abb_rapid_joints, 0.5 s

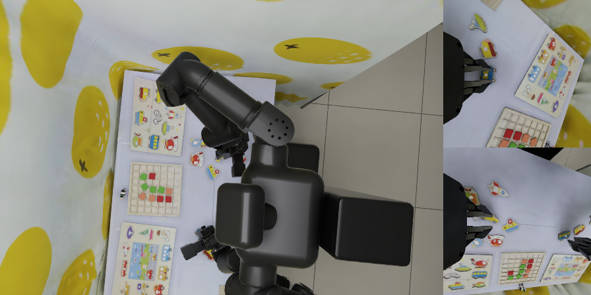R joints -99 -31 164 -151 -63 32 -56, 127 -157 76, 27 30 -91, 94 14 32, 21. L joints 41 20 -16 -143 67 34 81, 177 178 55, 32 20 -93, 50 -87 -2, 22. Camera 129 -119 1473, 0 -5 -100, -100 -10 0
T_ROB_R: MoveAbsJ [-99.3,-30.9,164.4,-151.1,-63.1,32.1,-56.0], vmax, fine, tool0;
T_ROB_R: g_MoveTo 21.3;
T_ROB_L: MoveAbsJ [40.6,20.1,-15.9,-142.7,67.2,34.0,81.1], vmax, fine, tool0;
T_ROB_L: g_MoveTo 22.0;

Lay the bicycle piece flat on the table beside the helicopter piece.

T_ROB_R: MoveAbsJ [-99.8,-32.0,168.9,-155.8,-73.1,37.7,-71.9], vmax, fine, tool0;
T_ROB_R: g_MoveTo 22.2;
T_ROB_L: g_MoveTo 22.3;
